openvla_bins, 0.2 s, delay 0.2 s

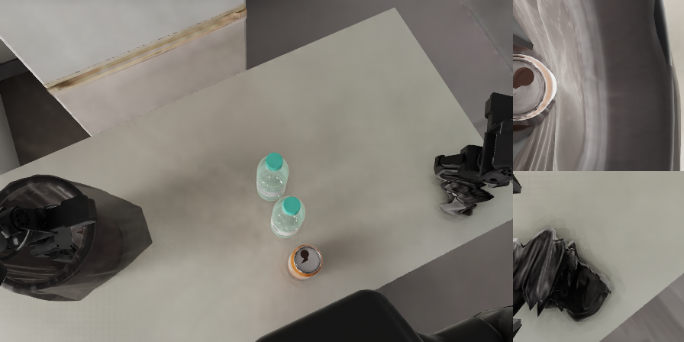R 443 14 1017, 0 27 96, 97 24 -6, 106. L -342 128 935, 30 19 93, 26 93 -27, 72. Camera 1050, 0 -27 -96

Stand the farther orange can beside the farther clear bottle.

128 128 128 128 128 128 254 128 128 128 128 128 128 127
